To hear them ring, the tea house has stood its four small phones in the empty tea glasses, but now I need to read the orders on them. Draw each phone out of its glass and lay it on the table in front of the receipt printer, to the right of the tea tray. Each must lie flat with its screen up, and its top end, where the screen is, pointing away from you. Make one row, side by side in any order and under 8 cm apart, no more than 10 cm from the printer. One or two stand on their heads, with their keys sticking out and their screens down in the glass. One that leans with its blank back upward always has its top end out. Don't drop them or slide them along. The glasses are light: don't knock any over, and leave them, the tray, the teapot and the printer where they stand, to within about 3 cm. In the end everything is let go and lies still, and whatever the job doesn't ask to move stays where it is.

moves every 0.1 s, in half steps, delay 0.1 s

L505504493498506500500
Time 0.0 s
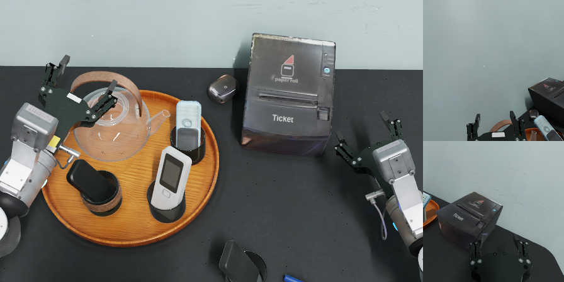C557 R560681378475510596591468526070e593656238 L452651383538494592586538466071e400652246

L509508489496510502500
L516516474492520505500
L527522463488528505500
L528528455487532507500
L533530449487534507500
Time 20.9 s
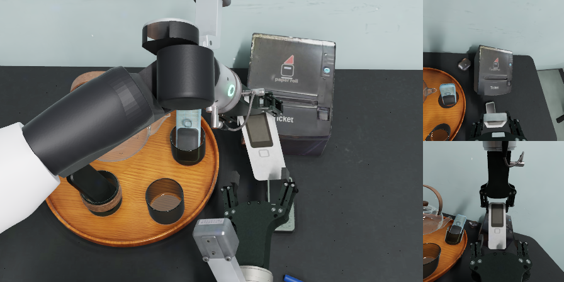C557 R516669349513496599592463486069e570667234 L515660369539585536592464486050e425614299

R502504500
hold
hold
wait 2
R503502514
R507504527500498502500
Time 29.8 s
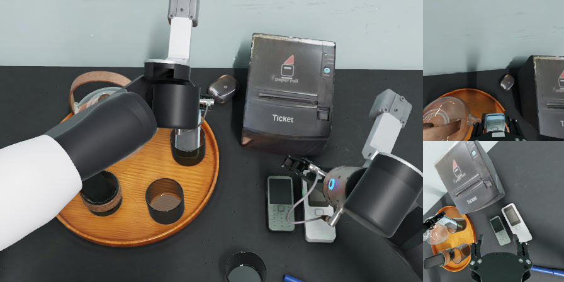C557 R536682353486585552578541453069e593648259 L488684395505583556600500492044e431617299

R481476510501514514500 L504444516501492494490
R475472510502518518500e506482520 L503436514499486490490
R479478508501512514500e520472520 L505446514501492492490
R487476511503512510500 L505458508503486486490e498506498
R479470514502518516500 L502460500502476480490e493514495
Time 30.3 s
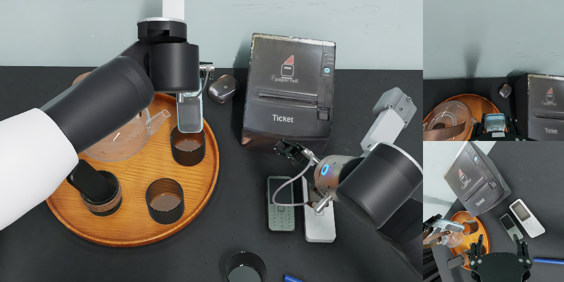C557 R531677355482582554565551444069e593645262 L488671398505582557600494499044e431612301

R467468515502520520500 L504460496502472474490
R467466517502522522500e496484522 L503464494500474476490
R467470515502522522500e502478526 L501472490500474476490
R476470518504520518500 L503474488502474476490
R471474517502520520500 L500482484502474476490
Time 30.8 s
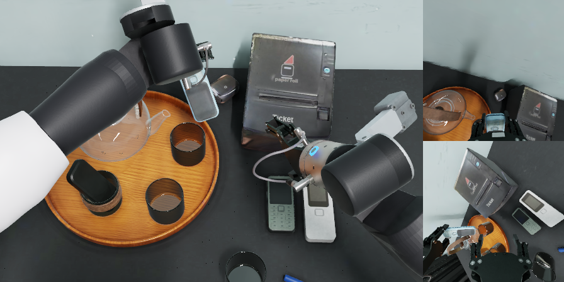C557 R524670359479578559543562434069e590644266 L488662397508580559594473523044e429615299

R467474517500520522500 L500486482500472476490
R469476517502522522500e490490521 L500492480500472476490
R472478519502522522500e494486521 L502494478502474476490
R478482518502520518500 L502500476500474476490
R473484517502520520500 L502504474500474476490
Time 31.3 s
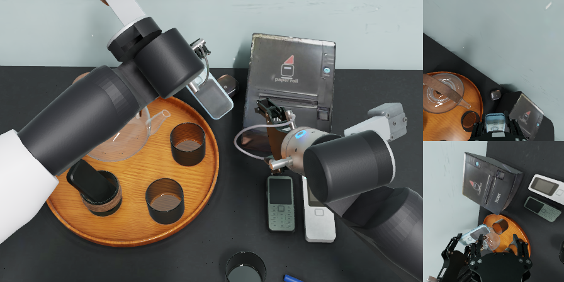C557 R517664363477573564517568429069e586644270 L488659392509577563577455545044e425620297

R473486517502520522500 L502506474502474476490
R477492516500522522500e478508506 L500508474502474476490
R481498516500522522500e478508504 L500510474500474476490
R483498514502518518500 L500510476500476478490
R487502507499512512500 L498508484501484486490
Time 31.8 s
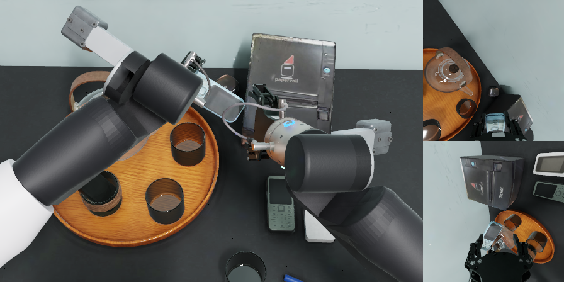C557 R512662367476567570490570429069e580646271 L488661386511575565553440560044e422627293

R492502505499510510500 L499506488501486488490e491504495
R495502507501510510500 L499504490501486488490e491502495
R495504507501510512500 L499506488501486488490
R495504507499510510500 L499506490501488490490
R494504505499508508500 L499506492501488490490
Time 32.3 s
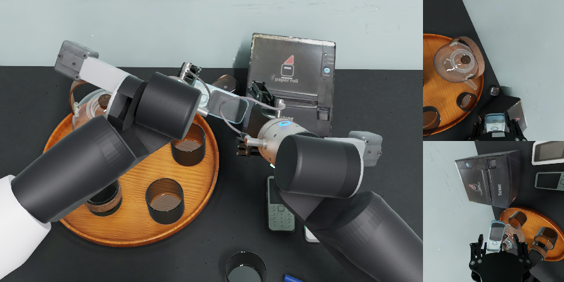C557 R511662369477565572477569431069e576650269 L488663383510574567537435566044e421630291

R494502505501508508500 L499504492501486488490
R498502502500504504500 L501504494499492492490
Re487508495
Re489508495 L502496502
R496502498
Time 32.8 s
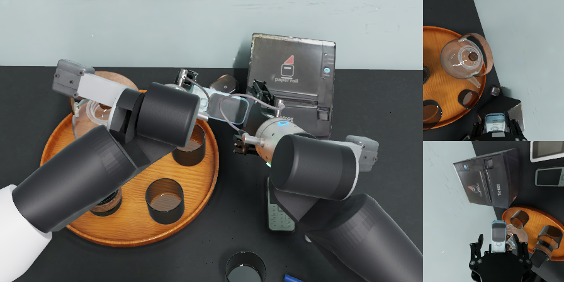C557 R510663370478564574472568432069e574651269 L487664382510573568529433568044e421632290

hold
hold
hold
hold
hold
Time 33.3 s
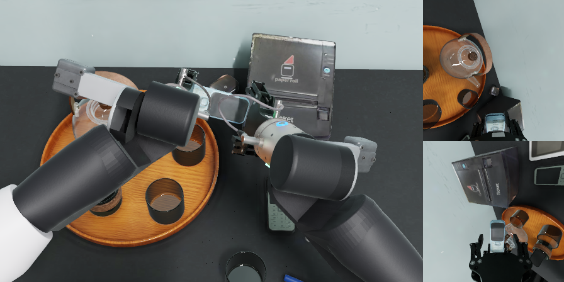C557 R510663370477564573472568432069e573652268 L488664382510573568528433568044e421632290

hold
R499510510
R496520520
R491532533498502500500
R488538541
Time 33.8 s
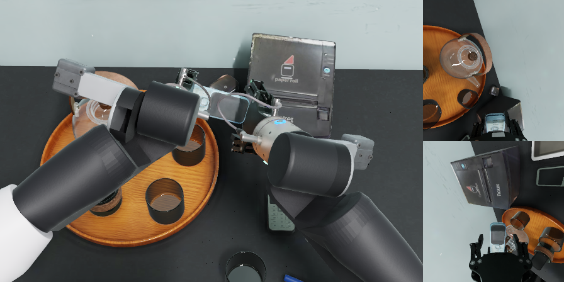C557 R509666373478564573472568432069e571652268 L488664382510573568528433568044e421632290

R487530535
R491520527
R494510517
R497504510
R499498506500500500460
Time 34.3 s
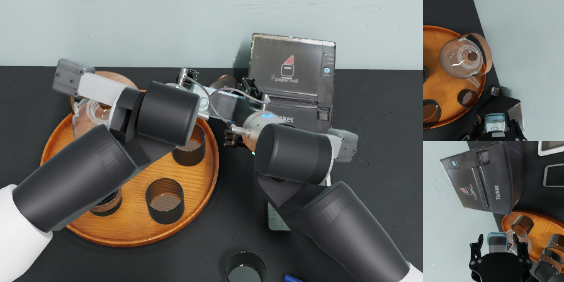C557 R507672379478565573472567432069e566652270 L488664382510573568528433568044e421632290

R498496504500500500460 Le494492503
R498496502500500500460e492504497 Le494492503
R496498500500498500460e492504497
R498500498500498500460
R498500498500500500460
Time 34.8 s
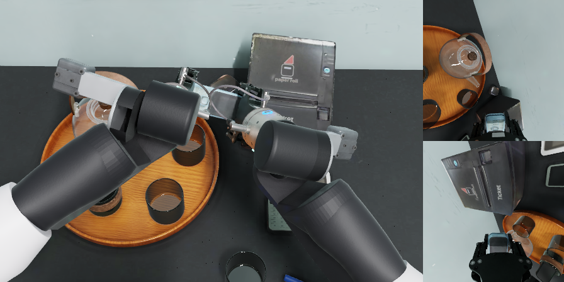C557 R507672380478565573472567432044e564653270 L488664382510573568528433568044e420631290

L497496492500500500527
L497488488500500500527
R504496500502496496490 L497472472502502500523
R506494499503492494490 L494458462502504500506
R518486498505484485490 L490460463508512499475
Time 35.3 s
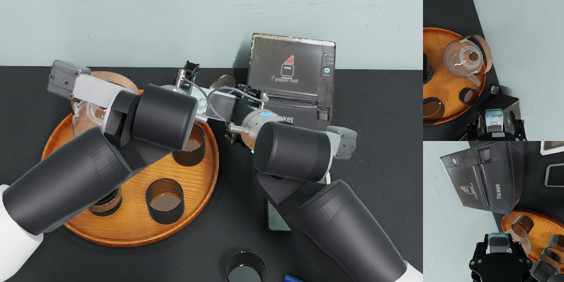C557 R507672380477565573474568431044e566652270 L487660378511573568529432568069e417630289

R528482495506478479490 L489464469514520499475
R542482496508476475490 L479484472516526500484
R549488491506474473490 L474494476516530500500
R557494489502474474490 L462504476516532502500
R563498488500474474490 L454508478516532502500
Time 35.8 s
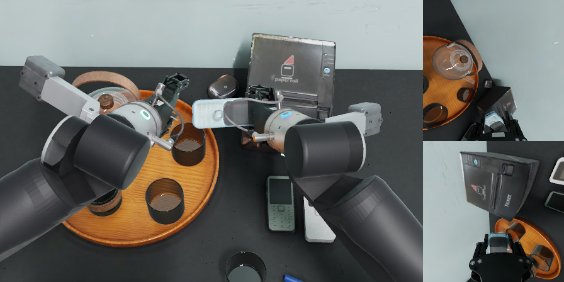C557 R514670377474567569503572431044e577648270 L484653371527562574543424549045e403630279

R567502488498474474490 L442516477515532505500e430504416
R569506485496476474490 L432518478513532507500e436498414
R567510486496476474490 L426526479511530509500
R563512486494476476490 L424528479509530511500
R544508494496486484490 L445524487505518508500
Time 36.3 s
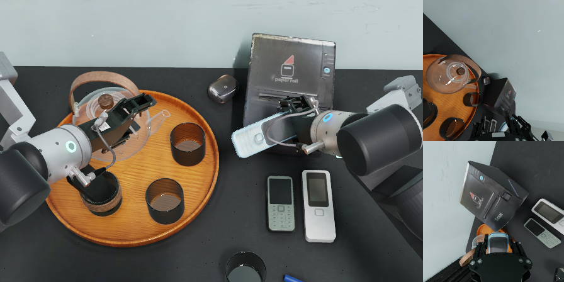C557 R529673372474576559536565433044e590642269 L471655366548553570558421521045e386628261

R542508496497486486490 L443522491503516508500e478486462
R543514490492480483490 L440524486505524510500e478482462
R546512494495486484490e512490497 L437526492503516508500
R540512494495484486490e510492499 L437530492501518510500
R543518490493480485490 L435530488501524512500
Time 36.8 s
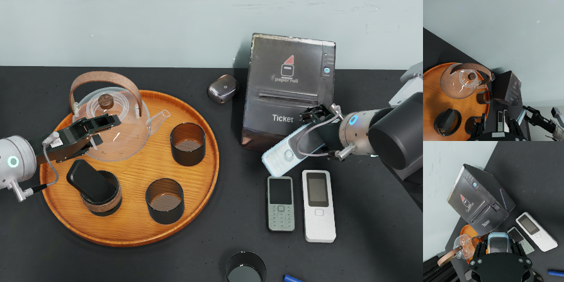C557 R539677369476583550557554438044e595637269 L457661362558554561567426502045e380621252

R542514494493484487490 L439528494499518512500
R540516494493482485490 L443530493497520512500
R543524492490476481490 L441532492497526514500
R534516497493486487490 L452522499497514510500
R532514497493486489490 L462520500495514509500
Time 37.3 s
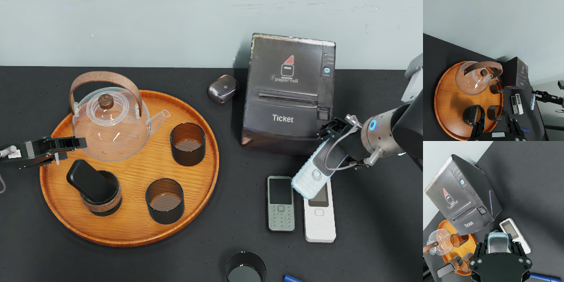C557 R548682366479589540573541445044e597634270 L444668359562561549574434489045e378618251

R533524491489476485490 L461528496493526513500
R541532492486472481490 L460530500491526515500
R538530494486472481490 L472526503489524513500
R530530495486472481490 L486522503487524511500
R526532498486472481490 L495520507485524511500
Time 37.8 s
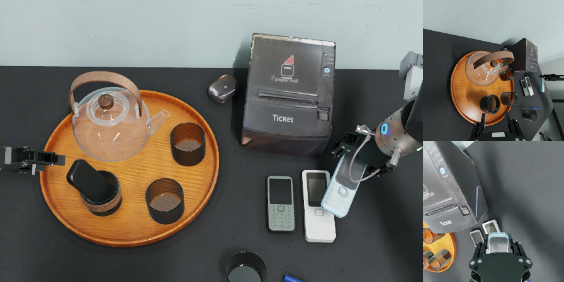C557 R557690364485596525589524461044e596630273 L435676357562573529578442477045e382620259

R520534498486472483490 L503510508489518507500e519472554
R518534498486470483490e481466534 L505504510492512505500
R512534499487470485490e476462538 L499502506496504504500
R516532502486470483490 L502500504
R507538505489478487490
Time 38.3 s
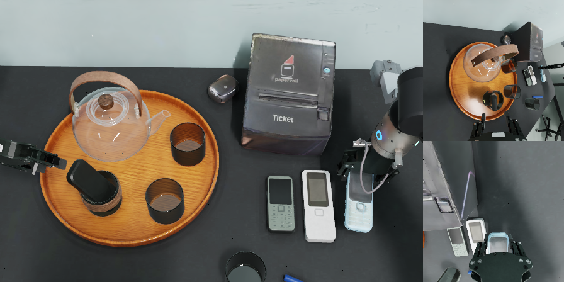C557 R562700362495599509599506486044e590625281 L435678357561578515578445472045e386616268

R498544504491484491490 Le496478504
R498542500496490496490e477490516 Le494474505
R500534500e489490511 L492500503
R506520503 L498498502
R502510504
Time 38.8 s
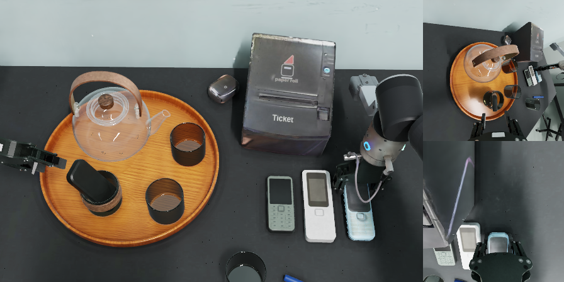C557 R562710362499600503600501496044e583624286 L435678358560578516579445472045e385613269

R498502504
Le496482502
R500502500500500500514 Le496480502
R500500500500500500508 L496500500
R500492500500500498507e507476507
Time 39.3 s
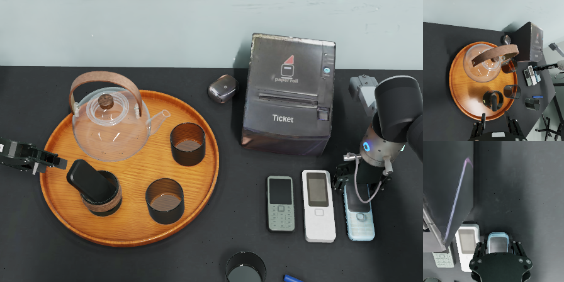C557 R562710362499600503600501496048e583623286 L435678358561578515579445472045e385611269

R502484500e511470507
R508468503
R507460505 Le498478504
R502464504 Le498476504
R500470504 L496500500
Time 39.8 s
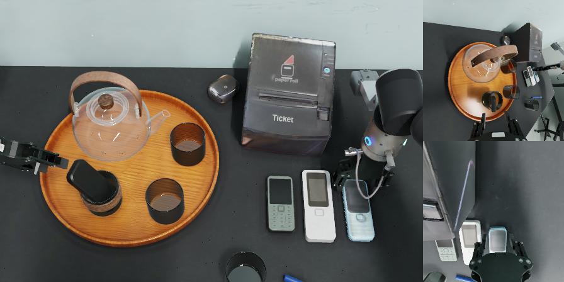C557 R562705362501600503600499496052e585619287 L435678358561578515578444472045e385610270

R500474504
R500478504
R500480504
R500480502e510480501 Le498480504
R500480502e510478501 Le498478504
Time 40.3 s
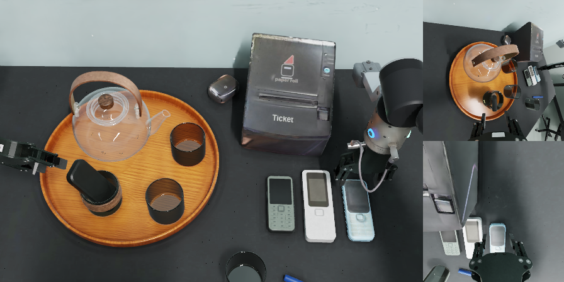C557 R562701362500600503600500496052e587616287 L435678358561578515578444472045e385608270

R504482504 L494500499
R504490504
R502496504
R502496502
hold
